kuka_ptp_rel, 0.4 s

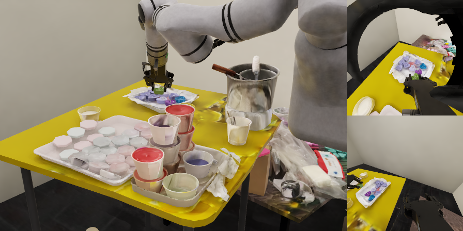R joints 23 83 -52 -56 -107 -71 124, 528 -429 154, 78 29 -55, 36 -93 2, 62. L joints -74 -107 100 46 119 62 -152, 523 -60 83, 36 -49 -79, -86 -50 -7, 34. Camera -139 820 462, 52 -75 -40, -82 -57 0

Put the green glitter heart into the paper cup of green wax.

L: PTP_REL {A1 7.65, A2 8.12, A3 -0.54, A4 25.35, A5 0.92, A6 16.00, A7 -18.90}
L: GRIP(0.0)
